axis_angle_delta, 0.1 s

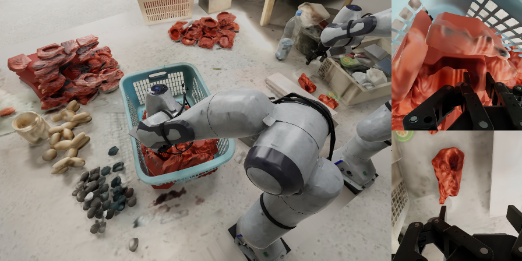R 501 -541 206, 13 -4 -99, 28 96 0, 88. L 471 486 195, -2 13 -99, 92 39 3, 25. Camera -19 605 1035, 48 -30 -82, -53 -85 0

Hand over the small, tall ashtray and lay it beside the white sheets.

right position: -0.4 6.2 4.9; rotation: 0.54 0.74 -0.39 3.9; gripper: 8.8
left position: 2.0 -1.0 2.5; rotation: -0.08 -0.10 0.99 0.8; gripper: 0.0
